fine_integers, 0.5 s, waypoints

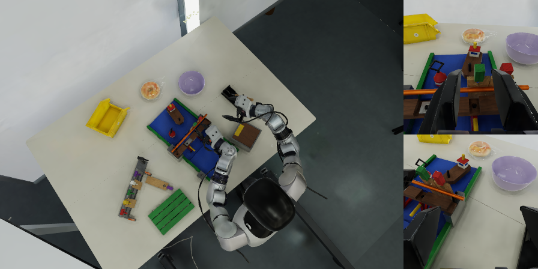R 403 -186 170, 76 49 -42, 55 -84 2, 82. L 410 -37 149, 97 14 -21, 14 -99 -4, 30. Camera 117 177 1215, 24 -18 -95, -61 -79 0
40276,-18579,17008,-23185,-7108,-14936,8240,40969,-3703,14853,-23517,-1264,-19039,3017

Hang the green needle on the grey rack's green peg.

40279,-18600,17006,-23195,-7106,-14937,8240,41987,-3748,12382,-23477,-1238,-18984,3024
